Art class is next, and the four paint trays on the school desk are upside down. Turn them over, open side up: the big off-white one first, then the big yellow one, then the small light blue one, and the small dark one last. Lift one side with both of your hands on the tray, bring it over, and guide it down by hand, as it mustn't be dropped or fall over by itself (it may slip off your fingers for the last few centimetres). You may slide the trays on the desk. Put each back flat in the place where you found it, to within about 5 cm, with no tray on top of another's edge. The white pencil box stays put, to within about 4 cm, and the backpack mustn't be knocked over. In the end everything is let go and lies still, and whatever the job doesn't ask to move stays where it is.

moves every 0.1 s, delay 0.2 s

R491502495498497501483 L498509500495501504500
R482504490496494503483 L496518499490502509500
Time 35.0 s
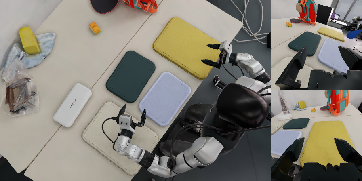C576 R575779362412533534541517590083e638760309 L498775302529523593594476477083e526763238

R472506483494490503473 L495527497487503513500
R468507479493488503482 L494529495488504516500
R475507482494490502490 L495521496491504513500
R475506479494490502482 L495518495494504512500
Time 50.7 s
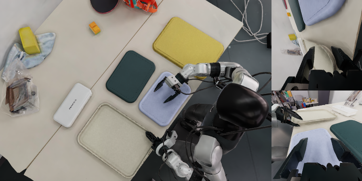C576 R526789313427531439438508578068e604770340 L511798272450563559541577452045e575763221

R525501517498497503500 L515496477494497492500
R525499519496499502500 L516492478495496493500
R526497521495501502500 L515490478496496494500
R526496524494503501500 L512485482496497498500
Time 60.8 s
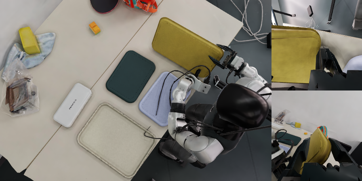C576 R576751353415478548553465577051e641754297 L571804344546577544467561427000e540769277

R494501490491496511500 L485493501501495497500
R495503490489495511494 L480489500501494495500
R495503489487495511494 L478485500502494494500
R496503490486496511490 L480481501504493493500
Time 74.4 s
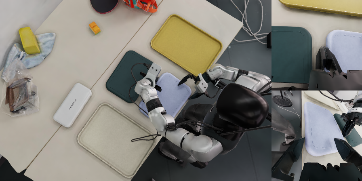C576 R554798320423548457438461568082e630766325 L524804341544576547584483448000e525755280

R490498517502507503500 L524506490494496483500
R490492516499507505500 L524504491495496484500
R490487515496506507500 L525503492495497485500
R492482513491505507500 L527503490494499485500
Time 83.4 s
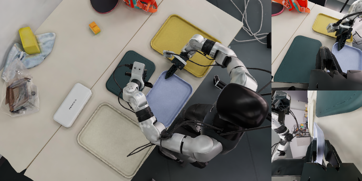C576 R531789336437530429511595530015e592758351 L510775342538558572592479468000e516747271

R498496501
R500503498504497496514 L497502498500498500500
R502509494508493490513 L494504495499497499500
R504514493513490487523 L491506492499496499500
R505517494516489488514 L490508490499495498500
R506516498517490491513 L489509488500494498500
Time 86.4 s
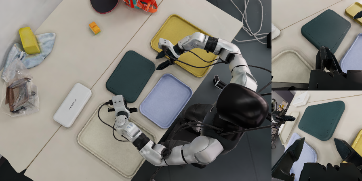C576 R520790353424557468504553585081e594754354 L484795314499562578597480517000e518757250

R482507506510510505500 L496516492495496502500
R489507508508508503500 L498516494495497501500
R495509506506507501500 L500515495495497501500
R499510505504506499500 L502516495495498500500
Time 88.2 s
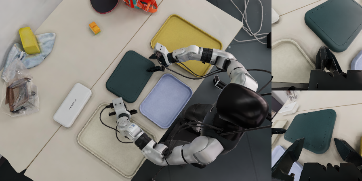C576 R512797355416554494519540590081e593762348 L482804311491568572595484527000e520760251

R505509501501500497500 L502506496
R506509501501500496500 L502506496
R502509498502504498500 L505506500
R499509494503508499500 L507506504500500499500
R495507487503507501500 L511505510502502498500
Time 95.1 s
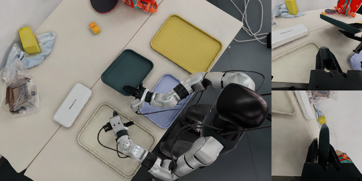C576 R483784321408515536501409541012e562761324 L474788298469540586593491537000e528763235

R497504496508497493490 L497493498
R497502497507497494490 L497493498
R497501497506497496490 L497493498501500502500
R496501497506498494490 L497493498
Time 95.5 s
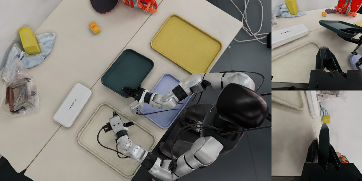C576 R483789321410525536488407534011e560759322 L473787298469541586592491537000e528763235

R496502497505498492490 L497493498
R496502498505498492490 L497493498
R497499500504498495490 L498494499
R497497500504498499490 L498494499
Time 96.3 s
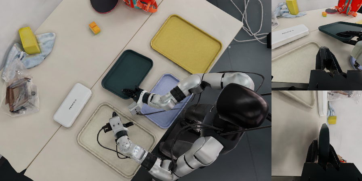C576 R483793320413537534473408530011e558757320 L473787297469541586592492537000e528763235

R496492500503499503490 L499496500
R496492499503499503490 L500498500
R496493499503499503490
R496492500503499503490
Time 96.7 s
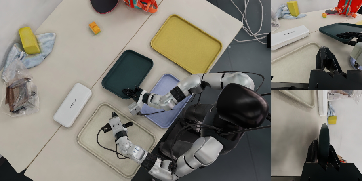C576 R483793320414537534473408530011e558757320 L473786297468540586593493537000e528762235

R496492499503499503490
R496492499503499503490
R496492499503498503490
R496492498503498503490
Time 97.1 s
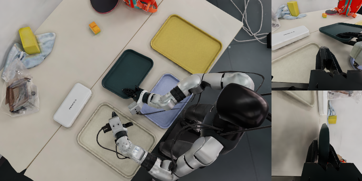C576 R483793320414537535473408530011e558757320 L473786297468539586593493537000e528762235

R496492497503498503490
R497492500503499502490
R497492500503499502490
R496493498503499502490
R496493499503499503490
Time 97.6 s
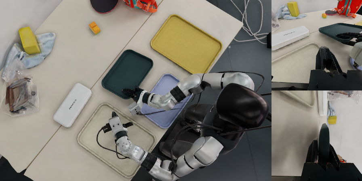C576 R483793320414537535473408530011e558757320 L473786297468539586593493537000e528762235

R496493501503499503490
R496492498502498503490
R496492499503499503490
R497492498503499503490
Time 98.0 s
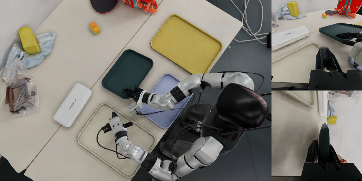C576 R483793320414537535473408530011e558757320 L473786297468539586593493537000e528762235

R497492501503499502490
R496492499503499503490
R496493498503499502490
R496493501503499502490
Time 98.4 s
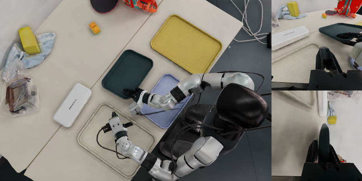C576 R483793320414537534473408530011e558757320 L473786297468539586593493537000e528762235

R496492499502498503490
R496492498502498503490
R496492498503499503490
R497493499503499502490
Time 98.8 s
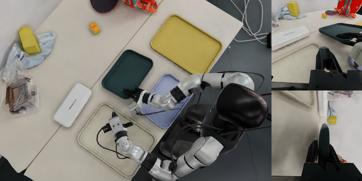C576 R483793320414537535473408530011e558757320 L473786297468539586593493537000e528762235

R497493500503499502490
R496492498503499503490
R496492500503499503490
R497493501503499503490
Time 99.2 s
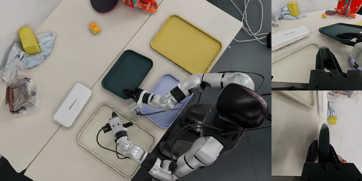C576 R483793319414537534473409530011e558757320 L473786297468539586593493537000e528762235

R496492498503498503490
R496492499503499503490
R497493500503499502490
R497493500503499503490
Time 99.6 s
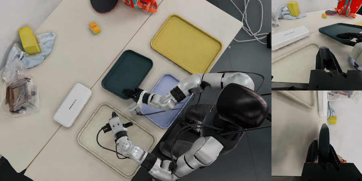C576 R483793319413537534473409530011e558757320 L473786297468539586593493537000e528762235

R496492498503499503490
R496493500503499503490
R497493501503499502490
R496492499502498503490
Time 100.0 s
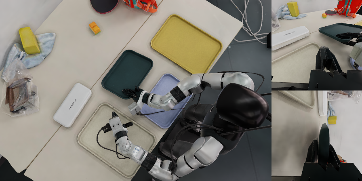C576 R483793320414537535473408530011e558757320 L473786297468539586593493537000e528762235

R497493498503499502490
R497493499503499502490
R497493500503499502490
R496493498502498503490
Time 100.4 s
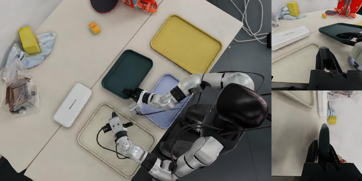C576 R483793320414537535473408530011e558757320 L473786297468539586593493537000e528762235

R496493499503499503490
R496493499503499503490
R497493502503500502490
R497492499503499502490
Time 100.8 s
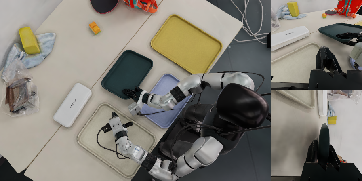C576 R483793319413537534473408530011e558757320 L473786297468539586593493537000e528762235

R497492499503499502490
R496493499503499503490
R496493499503499503490
R496493500503499503490
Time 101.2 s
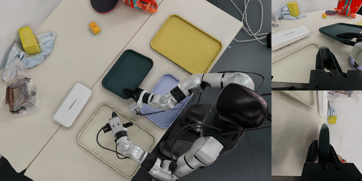C576 R483793320414537535473408530011e558757320 L473786297468539586593493537000e528762235

R496492499503498503490
R496492499502498503490
R496492498502498503490
R497492499503499503490
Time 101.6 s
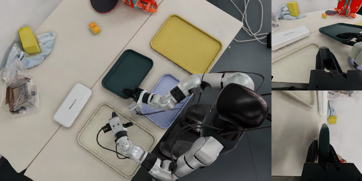C576 R483793320414537535473408530011e558757320 L473786297468539586593493537000e528762235

R497493499503499502490
R497493499503499502490
R498500503499499495517
R499507507496500489517
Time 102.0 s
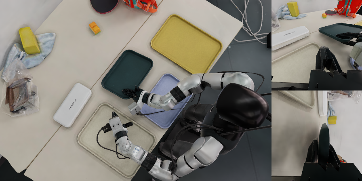C576 R483793320414537534473408530011e558756320 L473786297468539586593493537000e528762235

R499509507493499487526
R499510506491498488514
R499506502490496491513
R500502501490496493506
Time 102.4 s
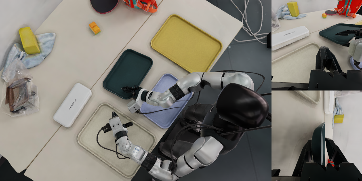C576 R484796321419550531461415536035e557755322 L473786297468539586593493537000e528762235

R504499497491495493500
R507499493492495492500
R513499490494494490500
R518499488495493489500
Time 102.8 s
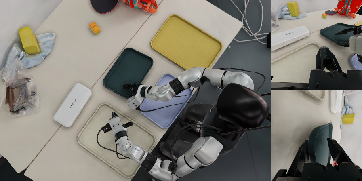C576 R486799322424562521451425545043e557753327 L473786297468539586593493537000e528762235

R523498488498492489500
R526498486500491489500
R526494486501491491500
R525490486502491492500
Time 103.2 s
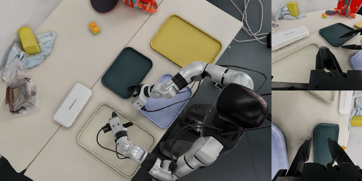C576 R493799319432573511438436545043e559750333 L473786297468539586593493537000e528762235

R519484488503491495500
R515480489503492497500
R510473493502495499500
R507468495
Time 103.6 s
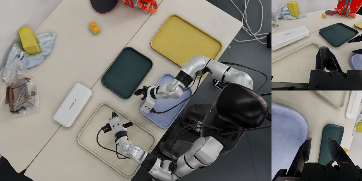C576 R502796314440580505427442537044e560747337 L473786297468539586593493537000e528762235

R501469497
R498474499
R496483501
R496489501
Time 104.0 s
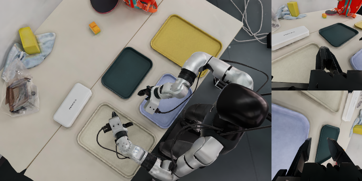C576 R506788312441581504425444534043e559742339 L473786297468539586593493537000e528762235

R496493501
R495493501
R495494501
R494494502
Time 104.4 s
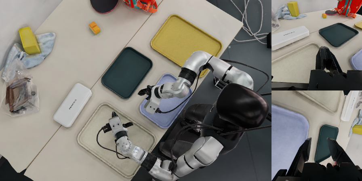C576 R506786312442581504424444534043e559741339 L473786297468539586593493537000e528762235

R494494502500501503500
R494494502
R494493502500501503500
R495494502
R495494502
R495494502
R495495502
R495495502
R495495501
R495494502
R495494502
R495495501
R494495501
R494495501
R495495501
R495494501
R495494501
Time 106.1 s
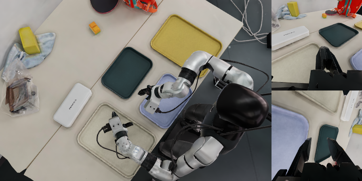C576 R506786312442581504424444534044e559741339 L473786297468539586593493537000e528762235

R495494502
R495495502
R495495502
R494495501
R494495501
R494494501
R495494501
R495495501
R495495501
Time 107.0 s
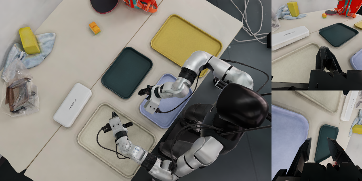C576 R506786312442581504425444534044e559741339 L473786297468539586593493537000e528762235

R495494501
R495494501
R495495501
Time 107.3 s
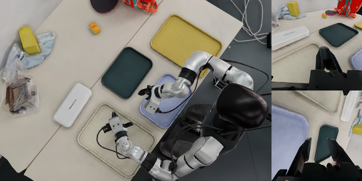C576 R506786312442581504424444534044e559741339 L473786297468539586593493537000e528762235

done
